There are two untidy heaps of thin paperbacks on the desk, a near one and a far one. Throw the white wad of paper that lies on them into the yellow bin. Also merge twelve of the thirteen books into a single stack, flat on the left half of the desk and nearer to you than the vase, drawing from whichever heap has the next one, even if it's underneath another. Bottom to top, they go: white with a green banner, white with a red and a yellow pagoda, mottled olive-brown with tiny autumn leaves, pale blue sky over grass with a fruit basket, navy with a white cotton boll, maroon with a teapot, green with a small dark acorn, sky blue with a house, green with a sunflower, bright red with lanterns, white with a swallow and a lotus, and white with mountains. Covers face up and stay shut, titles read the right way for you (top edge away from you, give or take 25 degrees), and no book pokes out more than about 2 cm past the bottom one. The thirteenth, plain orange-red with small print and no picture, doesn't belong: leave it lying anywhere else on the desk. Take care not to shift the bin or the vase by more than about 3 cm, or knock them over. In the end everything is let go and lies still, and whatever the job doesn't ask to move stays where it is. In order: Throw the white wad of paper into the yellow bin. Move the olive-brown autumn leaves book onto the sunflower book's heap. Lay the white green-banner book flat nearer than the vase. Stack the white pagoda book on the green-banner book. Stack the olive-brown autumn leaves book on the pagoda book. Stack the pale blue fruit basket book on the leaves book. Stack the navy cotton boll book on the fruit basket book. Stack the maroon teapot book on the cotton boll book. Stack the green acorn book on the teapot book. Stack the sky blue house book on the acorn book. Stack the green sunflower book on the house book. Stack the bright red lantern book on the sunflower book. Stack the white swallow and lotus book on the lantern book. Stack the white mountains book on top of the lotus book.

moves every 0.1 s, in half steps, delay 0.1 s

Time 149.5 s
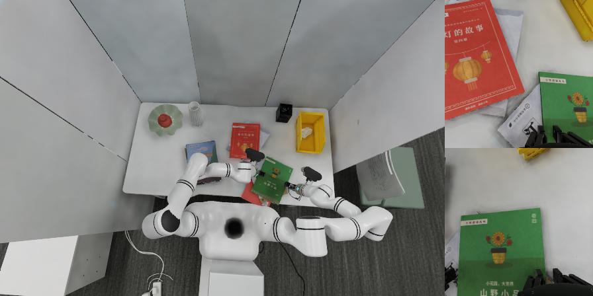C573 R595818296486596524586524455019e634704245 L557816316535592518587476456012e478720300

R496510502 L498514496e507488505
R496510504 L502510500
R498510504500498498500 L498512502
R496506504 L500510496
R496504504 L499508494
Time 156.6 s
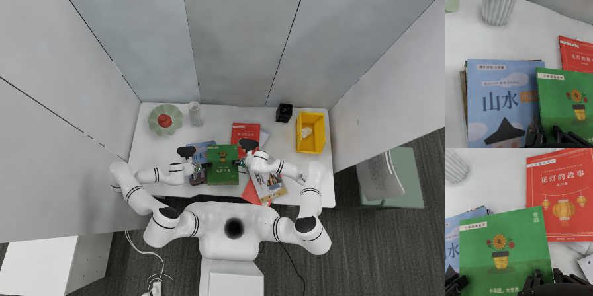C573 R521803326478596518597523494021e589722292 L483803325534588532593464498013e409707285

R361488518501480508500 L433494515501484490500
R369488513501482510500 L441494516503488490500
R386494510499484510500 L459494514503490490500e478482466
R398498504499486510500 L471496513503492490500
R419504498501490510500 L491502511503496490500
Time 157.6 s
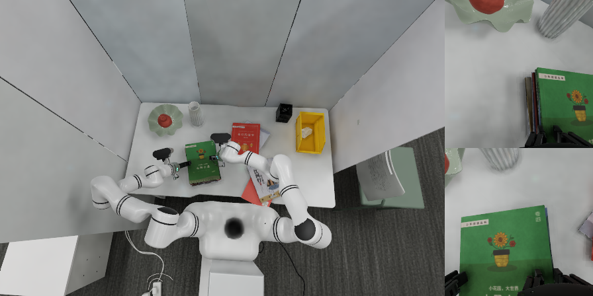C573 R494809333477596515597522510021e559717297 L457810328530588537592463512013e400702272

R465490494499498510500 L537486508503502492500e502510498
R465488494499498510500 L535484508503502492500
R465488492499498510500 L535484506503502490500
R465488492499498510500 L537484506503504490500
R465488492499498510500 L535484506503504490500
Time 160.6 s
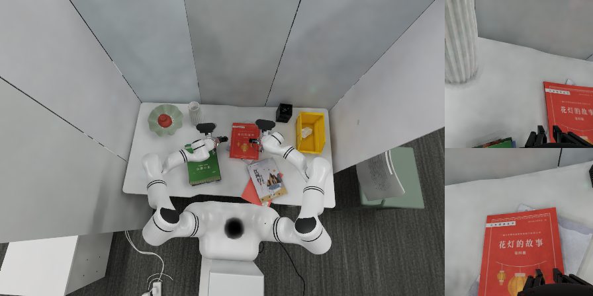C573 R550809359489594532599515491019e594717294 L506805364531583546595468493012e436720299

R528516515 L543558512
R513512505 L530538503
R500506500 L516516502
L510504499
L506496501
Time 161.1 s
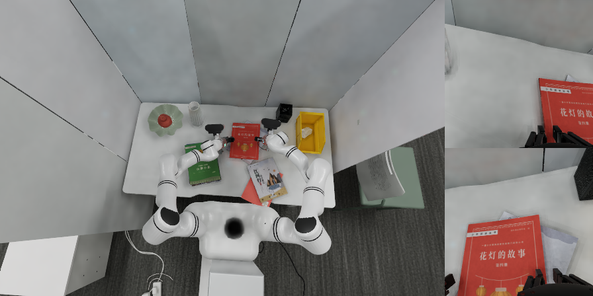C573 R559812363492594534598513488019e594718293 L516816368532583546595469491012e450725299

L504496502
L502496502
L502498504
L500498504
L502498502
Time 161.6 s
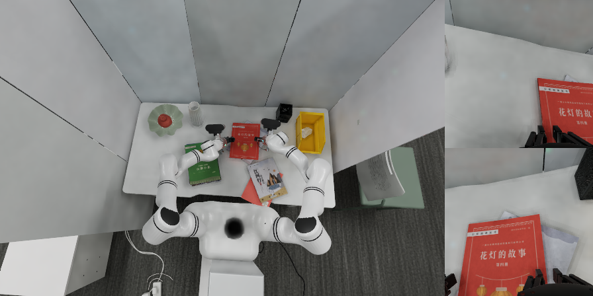C573 R559813363492594534598513488019e594718293 L516816368532583546594469491012e450725299

L504496502
L502498502
L502498502
L502498502
L502498502
L502498502
hold
R500504500 L502504502
R500508500502500498500 L502508500
R502512500 L502512500500500498500
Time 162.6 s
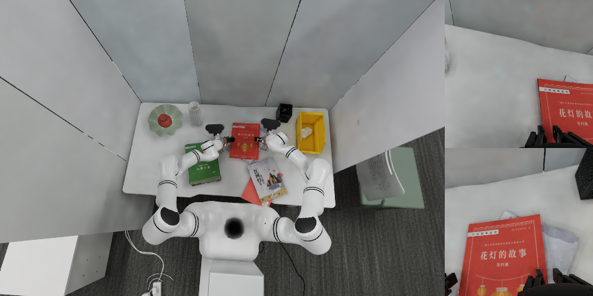C573 R559813363492593535598513488019e594718293 L516817368532582547594468491012e451726299

R500512500 L502512500
R502512500 L500514498
R502510500 L502514496500500498500
R502512500500500496500 L502514496
R502512500 L500516496498500498500
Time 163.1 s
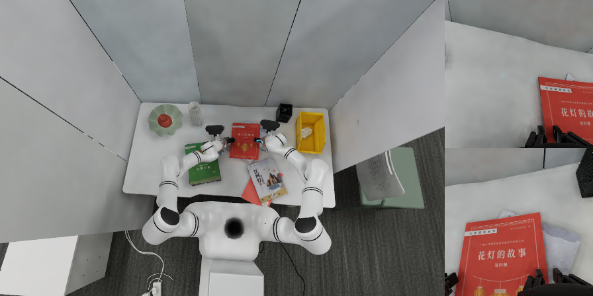C573 R559816363493593535598512488019e593719293 L517819368533582547594467490012e452727298

R498506500 L500510498
R500502502 L502506500
R502504502 L504504500
R502504502 L504504498
R500504500 L502504500
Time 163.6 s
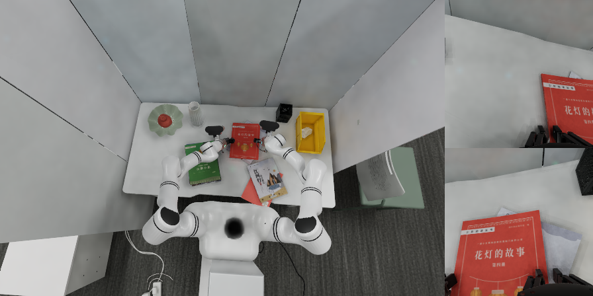C573 R559818363494594535599511488019e592720293 L517822368534582546594466491012e453727298

R500506500 L500506500
R502506500 L502506500
R500500500 L500500500
L500500500
hold
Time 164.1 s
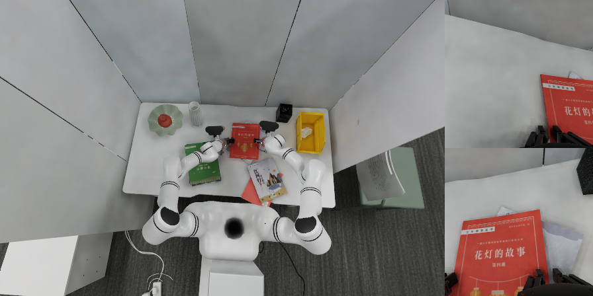C573 R559818363494594535599512488019e591721293 L517822368534582546594466490012e454728298

hold
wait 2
R500502500
R500504500
R500506500
R500500500
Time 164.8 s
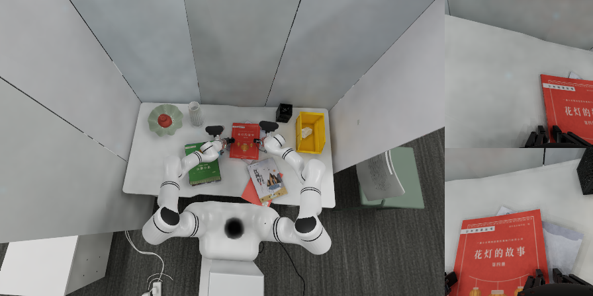C573 R559818363494594535599511488019e591721293 L517822368534582546594466490012e454727298

hold
hold
hold
hold
R496502502 L504500498
R492502503 L510500495
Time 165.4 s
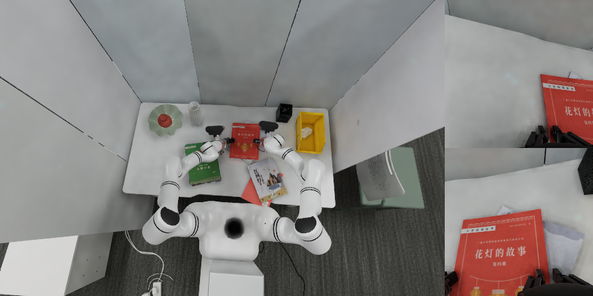C573 R559818363494594535599511488018e591721293 L517822368534582546594466491011e454727298

R488502501 L516500494
R484502500 L519498494500500498500
R480502500500500504500 L523496494499500494500
R478500500501500506500 L523494494499502494500
R470498501501500508500 L525492493499500492500
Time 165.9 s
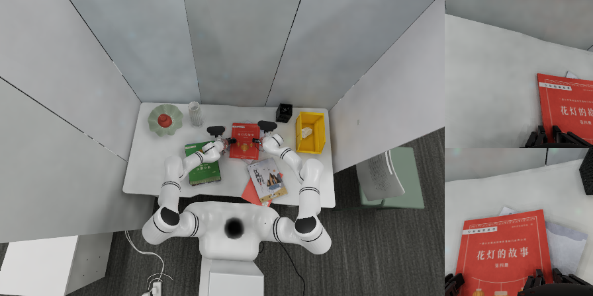C573 R557819364494594535599511487018e589721293 L519822368534582547594466491011e455728298

R464498502501498510500 L532488495499500490500
R460494502501498512500 L536484494499502490500
R456492503501500514500 L538480494499502488500
R458480502502500516500 L538470494501502486500
R460470502504498516500 L536460494501502486500
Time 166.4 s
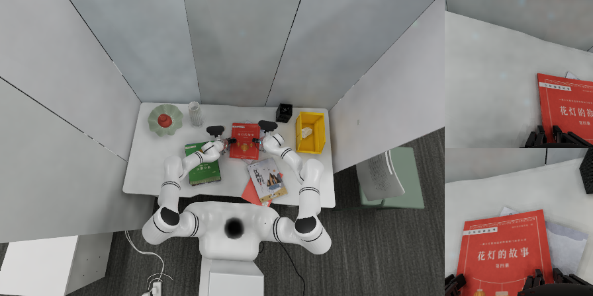C573 R557818363493594534598513487020e590721293 L519821367536581546593464493013e454727298

R460460506504498516500 L536452498503502486500
R460458506503498514500 L536450498503504488500
R458470504503498512500 L536462498503504490500e489486509
R458482504503496512500 L534474499501504490500
R462488504503496510500 L538476498503504490500
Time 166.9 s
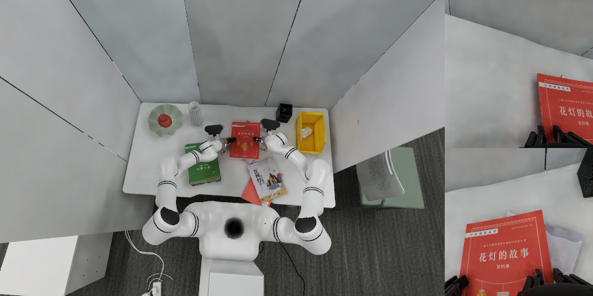C573 R557813363490593535598516486021e594719293 L519817367537581546592461494013e450726299

R462490506503498510500 L538476500503504490500
R460490506503498510500 L538480498503504492500
R460490504503498510500 L538480498501504490500
R460490504503498510500 L538480498503504492500
R460490504503496510500 L538480498503502490500
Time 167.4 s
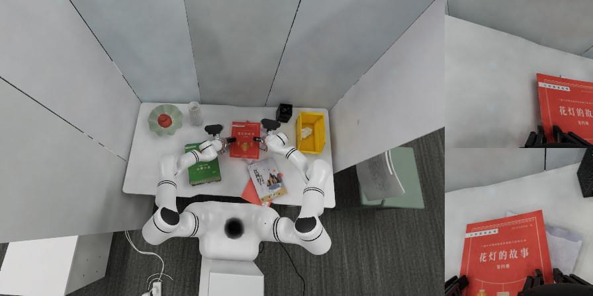C573 R557813363489593535598517486021e595719292 L519816367538581546592461493013e450725299

R462490506503496510500 L540480496503504492500
R462490506503498510500 L540482494501504492500
R462490506503498510500 L538480496501504490500
R462490506503498510500 L540480496501504490500
R462490506503498510500 L538480496501504490500
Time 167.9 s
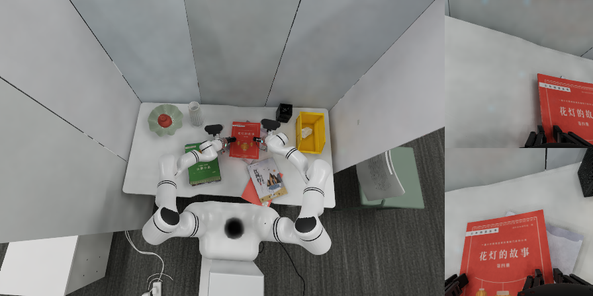C573 R557813363489593535598517487021e595719292 L519816367538581546592461494013e450725299

R462490506503498510500 L538480498503504490500
R462490506503498510500 L538480498503504490500
R458480504503498510500 L534470495503504492500
R454470503503496510500 L531460491501504492500
R446454500503494510500 L521448488503502492500
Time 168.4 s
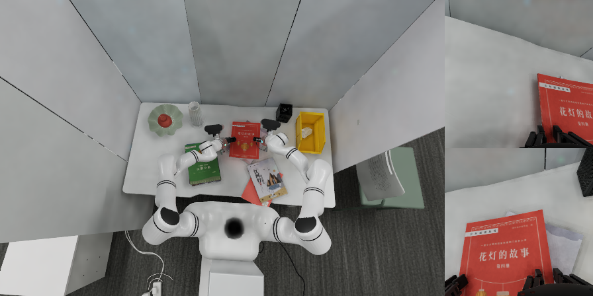C573 R557812363489593535598517486021e595718292 L519815367538581546592461493013e448725299

R438442498503494510500 L515438486503500492500
R423436494505492510500 L498432478503500492500
R412434489505490512500 L489430473503500492500
R393448477505486512500 L468444461503498494500
R380462468505484512500 L455458452503496494500e430516449
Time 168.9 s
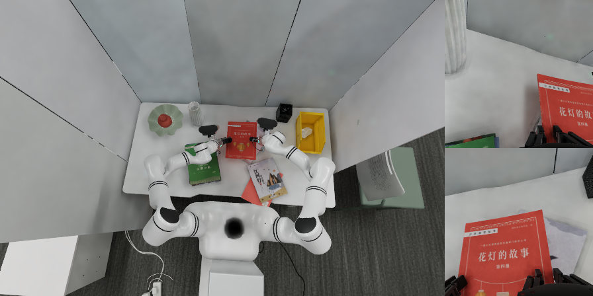C573 R549802359488593534598517488021e596715294 L511804361536580548592461497014e436723296

R363478458505482514500e460524502 L438474444504492496500e429526431
R356486452503482514500e450532499 L432482441504490496500
R354492445503482514500 L429486439504492496500
R353492443503482514500 L429484439503492494500
R353492443501480514500 L429486439504492496500e441508397
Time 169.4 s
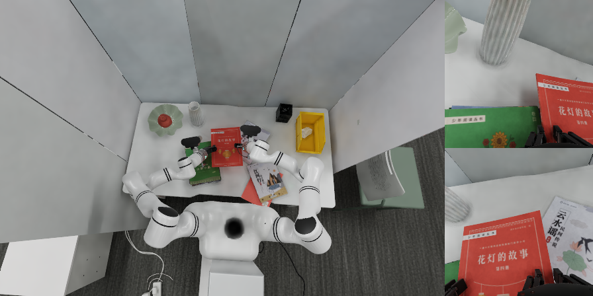C573 R526800349483592536598519498021e587719295 L488801347529580552593463505014e418726279

R353492443501480514500 L432488441504492496500e452506388
R364492446501482512500 L440492444503492494500
R372494447501484512500 L449492449505494493500
R389498455501486512500 L464492461505496493500
R399502458501486512500 L475496468503498494500
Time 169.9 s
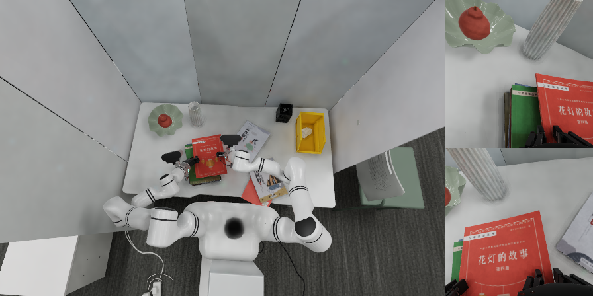C573 R504801340477591535597522507021e574722295 L467802334522580555593466513014e407725257

R418506468501488512500 L494500483505500493500e506508437
R431510475501490512500 L507504491505502491500e518522442
R450512483499494510500e482492504 L526510495503500488500
R456512484499494510500e489488507 L530510501503502490500
R461498490499494510500 L535496508505504489500
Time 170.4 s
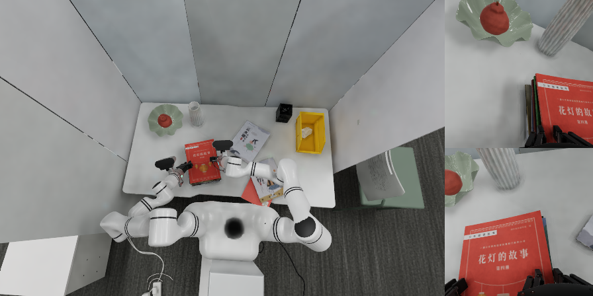C573 R495807335475591534597522512021e567723294 L457807328519581556593467516014e407725243

R461490490499496510500 L535488508505504491500e510510495
R461486490499496510500 L535484506505504491500e510510495
R461486488499494512500 L535484506503502490500
R460488486499494512500 L533484507503502490500
R460488486499496510500 L533482509503504492500
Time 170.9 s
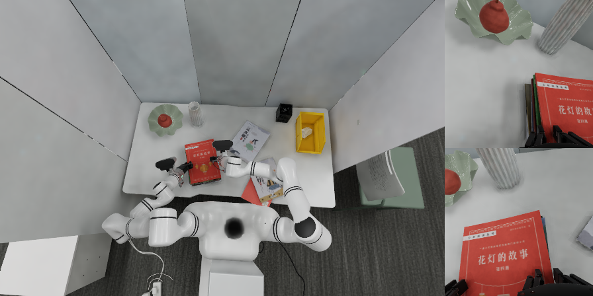C573 R495808335475591534597522512021e566722295 L458808328519580556593467516014e408727242

R458486486499496510500 L533482509505504491500
R458488486499494510500 L533482509505504491500
R460488486499494510500 L533482509505504491500
R460488486499494510500 L533482509505504491500
R460488486499494510500 L533482509505504491500
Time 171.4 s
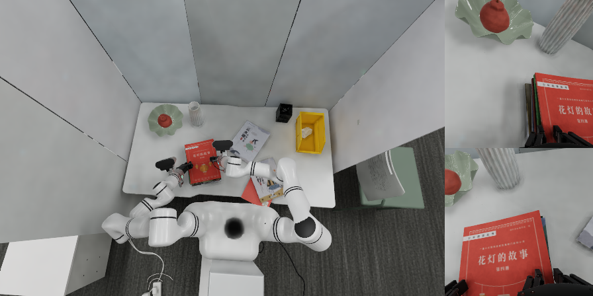C573 R495807335475590535597522512021e567722295 L458809328519580556593467516014e408726242

R473488491499496510500 L523486506505504491510
R487490495499496510500 L510488503505504491510
R498494498499496510500 L498492500503502494506
R513498505499498506500 L488496497e496492480
R519480506e528478515 L490478499e494488483
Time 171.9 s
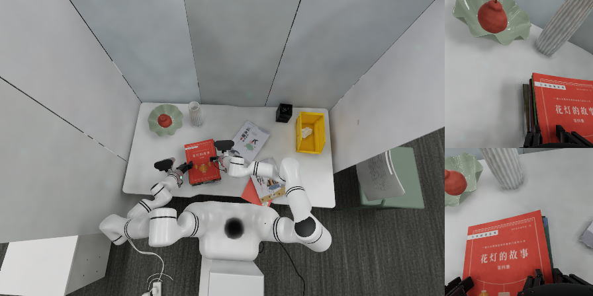C573 R495806335470589534595526514020e570722295 L458808327523579557592463514023e407725241

R521462508e524470520 L492458501500500498500
R546462513500514500500 L537458528504516504500
R578476514498528498500 L574472553507530509500e510526577
R602496516496536496500 L612480571509538507500e531542603
R604504515496538496500 L620488574507536507500
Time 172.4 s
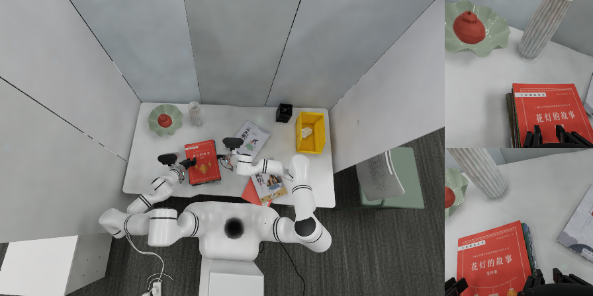C573 R504800336473590535596527504019e578719297 L463801331527579556594466503023e406724246

R608518513494538497500 L626492573507540507500
R606526513496538496500e547530467 L628490575509542507500
R608536513496540496500e542536459 L624490576509540507500e568504616
R603542507494538499500 L628488573509540507500e579498608
R601544508494538499500 L628500569507536505500
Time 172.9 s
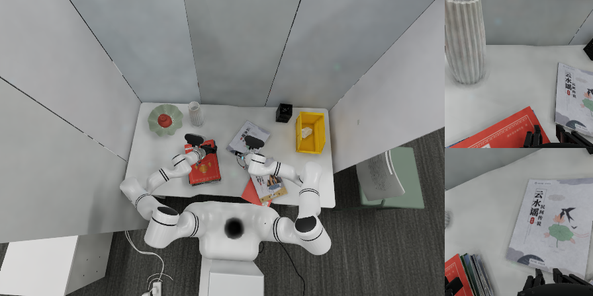C573 R530805339488592538592524470019e590724291 L492801349538579549592476468023e418729277

R604544511494538497500 L626510568507538505500
R575538506496526498500 L595538549506528503500
R549530505498518498500e507522475 L570560535504516500500
R522520504500510500500e498520482 L537560512500508500500
R510514497 L529534507502504498500e542518498
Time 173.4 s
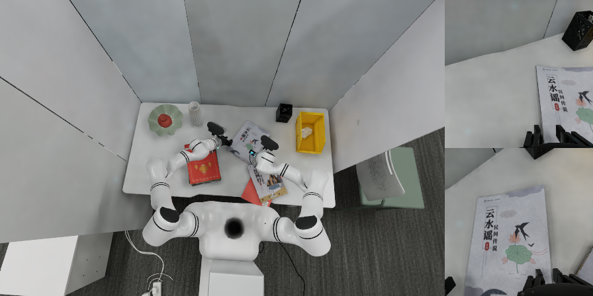C573 R552815341500594535581521445019e596728284 L515812364545580541581483444023e440727296

R500506498 L517514504e521514494
L510502499
L504496502
L500496504
L500496504
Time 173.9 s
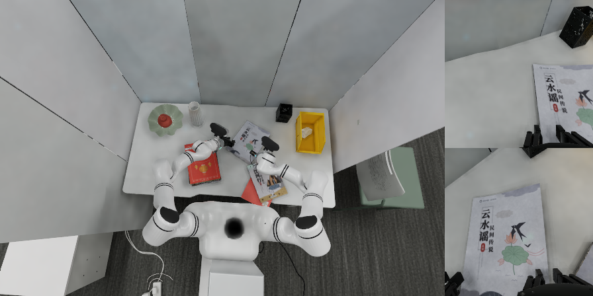C573 R552816341500594535580521444019e596729283 L518815364546579540580483442023e445729295

L500496504
L500496504
L500496504
L500496504
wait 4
R502504502498500500500 L502506500498500500500
R502508502 L502510500
R500508500496500500500 L504512500496500498500
R496504500 L506508499
R496504502 L506506499
R496506502498500502500 L508508499498500500500
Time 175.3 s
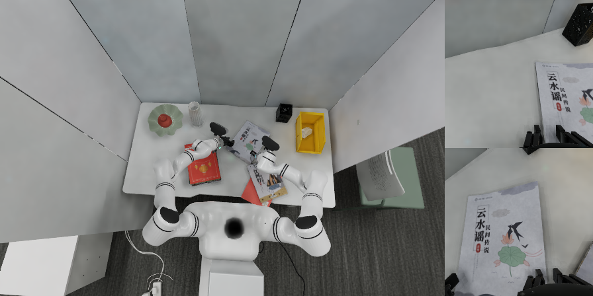C573 R553818341500594533580519444019e595729283 L517817365546580539580482443023e447729296

R498508502 L504512498
R498504502 L506508497
R496504500498500500500 L506508497496500498500
R498508500496500500500 L504510500
R496508502 L506512497496498500500
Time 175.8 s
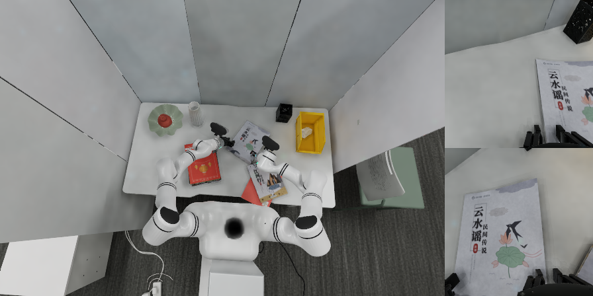C573 R553820341500595532580519443019e595730284 L518820365546581538580481443023e449729296

R496506502 L506510495
R496504500 L508506497
R498504500 L502506498
R498504500 L504506500
R500504500 L504506500
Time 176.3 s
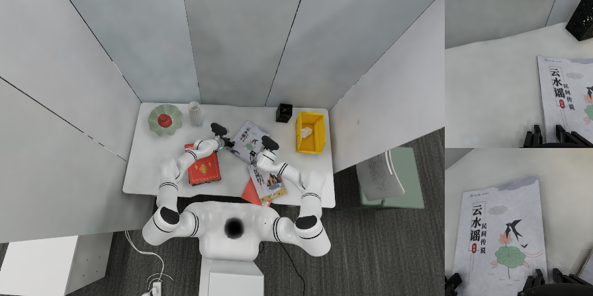C573 R553822341499595531580519443019e594730284 L518822364545581537581481444023e451729296

R500506500 L504506498
R500500500 L500500500
L500500500
hold
R500496498
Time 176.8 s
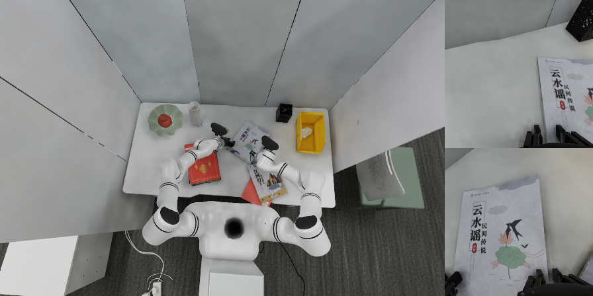C573 R553822341499595531580519443017e594730284 L518822365545581537581481444023e452729296

R502494498
R502496500
hold
L502502498
L500504500
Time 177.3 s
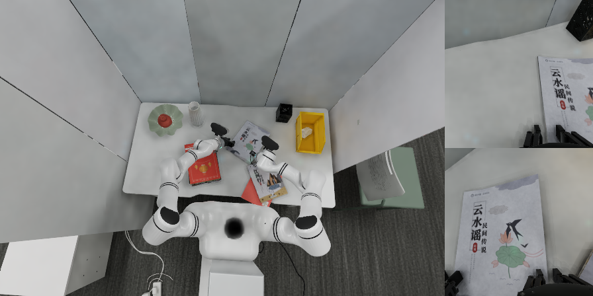C573 R553822341499595531580519444018e594730284 L518822365545581537581481444023e452729296

L500504500
L502504500
L502504500
L500500500
L500500500
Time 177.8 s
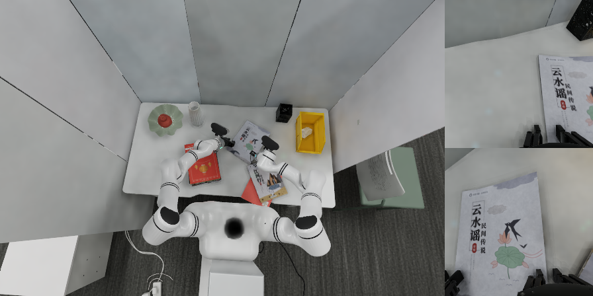C573 R553822341499595531580519443018e594730284 L519823365545581537581481444023e453730296

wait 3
R492500505 L505500493
R485500508 L511500487
R479500510500498502500 L513500487500502500500
R479498510 L509500489498502498500
R483496510502498504500 L511498489498500496500
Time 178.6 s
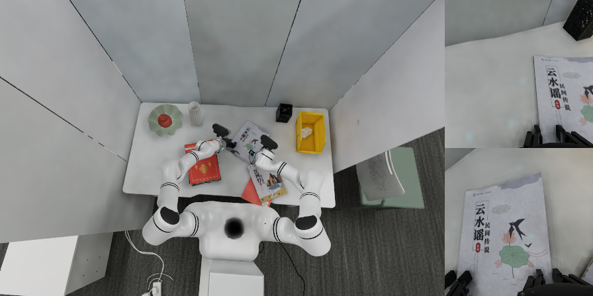C573 R551822342499595530580519443018e592730285 L521823363546581537580480444023e453730296

R479494512507498507500 L515498486495500492500
R474490517507498509500 L520494484493502493500
R468488519507498511500 L524490481491500491500
R470478521507490509500 L524482477495494492500
R472468523507484509500 L522476478495488492500
